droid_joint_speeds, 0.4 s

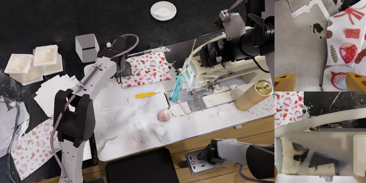R joints -13 77 97 -83 -6 -11, 278 -315 301, 47 0 -88, 1 -100 0, 94. L joints -33 135 113 -51 -11 -27, 460 10 40, 36 1 -93, -7 -100 -4, 54. Camera 5 -2 780, 41 -5 -91, -25 -97 -5

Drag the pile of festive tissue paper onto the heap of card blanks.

[0.00, 0.00, 0.00, 0.00, 0.00, 0.00, 0.00, 0.00, 0.08, -0.09, 0.17, 0.02, 0.00, 0.42]
